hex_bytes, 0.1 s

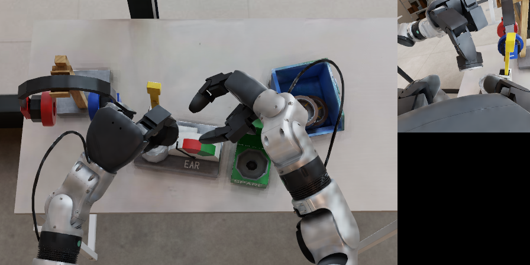R 3 852 326, -87 34 -36, -24 34 91, 55, tips -28 53 130, -29 118 127, -56 47 56. L -61 863 312, 57 72 40, 55 -70 45, 42, tips 12 52 126, 11 102 132, 44 34 51. Camera 1029, 0 94 34, 100 0 0

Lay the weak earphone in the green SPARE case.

8047FC8017FC7FF7F75BA8008008008008008008008008007DF80180471D7AB7A7BF3800800800800800800800800800
